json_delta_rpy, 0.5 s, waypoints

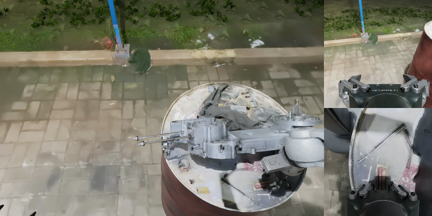R 252 -327 16, -1 0 -100, 100 0 -1, 27. L 303 463 140, 74 -31 -59, -38 -93 2, 102. Camera 82 87 834, 57 -12 -81, -20 -98 0

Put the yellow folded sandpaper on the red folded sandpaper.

{"right": {"position": {"x": 2.6, "y": 0.5, "z": 9.4}, "rotation": {"roll": 0.5, "pitch": -0.2, "yaw": 0.6}, "grip": 0.28}}
